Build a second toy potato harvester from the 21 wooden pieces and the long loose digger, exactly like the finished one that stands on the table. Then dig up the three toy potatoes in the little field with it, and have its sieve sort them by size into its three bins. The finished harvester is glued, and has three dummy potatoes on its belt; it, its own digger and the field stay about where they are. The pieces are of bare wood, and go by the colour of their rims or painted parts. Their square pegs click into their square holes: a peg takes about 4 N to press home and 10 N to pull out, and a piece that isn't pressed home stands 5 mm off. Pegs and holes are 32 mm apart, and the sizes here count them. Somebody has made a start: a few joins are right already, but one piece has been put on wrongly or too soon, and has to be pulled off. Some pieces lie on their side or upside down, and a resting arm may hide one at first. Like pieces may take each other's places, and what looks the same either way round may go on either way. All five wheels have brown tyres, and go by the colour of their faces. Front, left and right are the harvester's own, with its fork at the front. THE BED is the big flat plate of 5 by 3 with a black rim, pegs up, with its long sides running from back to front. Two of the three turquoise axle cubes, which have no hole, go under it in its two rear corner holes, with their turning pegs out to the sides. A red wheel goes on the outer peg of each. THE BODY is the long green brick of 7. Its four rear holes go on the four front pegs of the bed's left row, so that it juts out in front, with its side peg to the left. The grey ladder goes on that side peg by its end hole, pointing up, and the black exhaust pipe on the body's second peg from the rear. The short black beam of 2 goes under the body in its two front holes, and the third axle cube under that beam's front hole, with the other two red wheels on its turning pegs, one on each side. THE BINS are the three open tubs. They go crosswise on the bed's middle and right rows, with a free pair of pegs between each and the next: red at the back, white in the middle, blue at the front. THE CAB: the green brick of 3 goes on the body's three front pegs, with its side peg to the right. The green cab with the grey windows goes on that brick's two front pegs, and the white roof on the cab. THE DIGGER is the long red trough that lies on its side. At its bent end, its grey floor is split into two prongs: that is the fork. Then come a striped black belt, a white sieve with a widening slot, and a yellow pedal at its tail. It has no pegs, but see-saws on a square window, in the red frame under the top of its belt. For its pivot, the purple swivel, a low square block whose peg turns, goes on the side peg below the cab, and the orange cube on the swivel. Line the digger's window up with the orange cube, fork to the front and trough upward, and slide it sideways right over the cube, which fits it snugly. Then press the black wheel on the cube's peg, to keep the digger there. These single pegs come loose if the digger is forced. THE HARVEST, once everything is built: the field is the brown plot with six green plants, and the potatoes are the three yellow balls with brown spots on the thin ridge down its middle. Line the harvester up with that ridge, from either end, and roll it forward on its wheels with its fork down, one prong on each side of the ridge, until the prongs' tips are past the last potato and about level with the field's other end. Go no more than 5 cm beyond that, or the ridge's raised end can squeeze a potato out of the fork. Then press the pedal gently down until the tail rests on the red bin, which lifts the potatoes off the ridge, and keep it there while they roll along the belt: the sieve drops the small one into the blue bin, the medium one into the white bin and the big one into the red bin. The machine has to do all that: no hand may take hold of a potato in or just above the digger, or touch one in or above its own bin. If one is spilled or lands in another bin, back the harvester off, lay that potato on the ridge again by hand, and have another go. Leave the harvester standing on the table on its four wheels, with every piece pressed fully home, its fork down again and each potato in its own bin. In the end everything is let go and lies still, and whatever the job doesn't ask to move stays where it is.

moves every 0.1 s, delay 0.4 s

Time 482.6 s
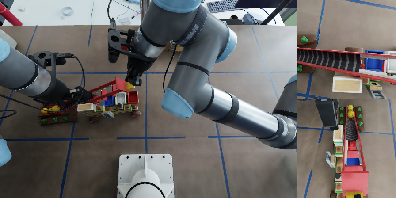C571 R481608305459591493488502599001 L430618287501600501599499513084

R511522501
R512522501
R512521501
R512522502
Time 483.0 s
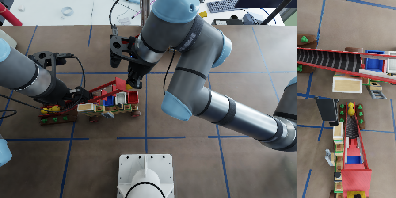C571 R481612305459591493488502599001 L430618287501600501599499513084

R512522502
R512522502
R512522502
R512522501
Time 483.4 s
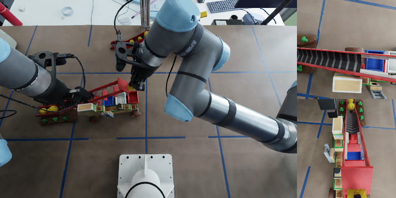C571 R484617305459591493488502599001 L430618287501600501599499513084

R511523501
R511523501
R510523501
R509523501
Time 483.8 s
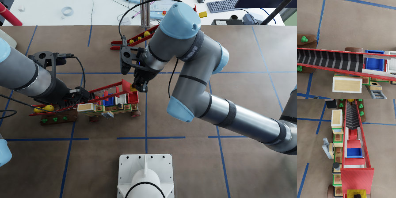C571 R486622305459591493488502599001 L430618287501600501599499513084

R509523501
R508524501
R508524501
R508524501
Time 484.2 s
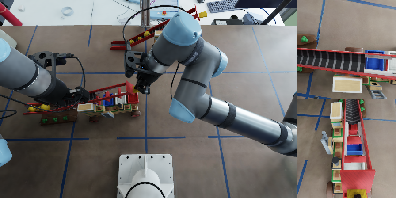C571 R488627305459591493488502599001 L430618287501600501599499513084

R507524501
R507524501
R506524501
R506524501
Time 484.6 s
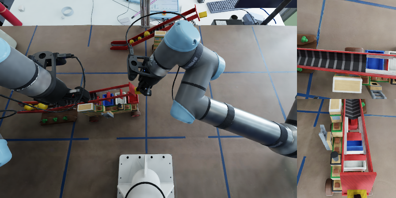C571 R490632306459591493488502599001 L430618287501600501599499513084

R505524501
R505524501
R504525501
R504522501
